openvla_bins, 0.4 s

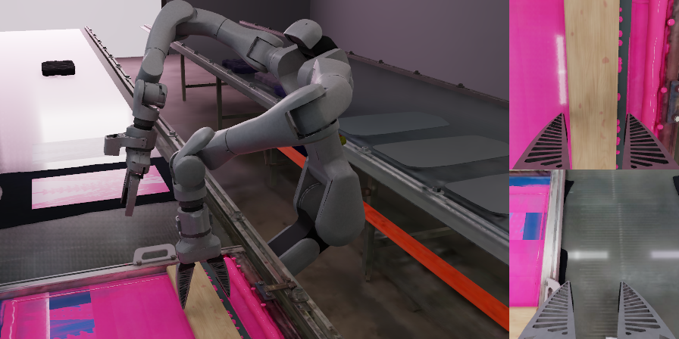R -372 105 1693, -24 94 25, -33 -32 89, 82. L -120 311 1408, 10 94 32, 94 -19 28, 102. Base. Camera 833, 0 -94 -34

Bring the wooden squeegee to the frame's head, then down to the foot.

128 128 128 128 128 128 179 127 79 109 128 128 129 221 128 128 128
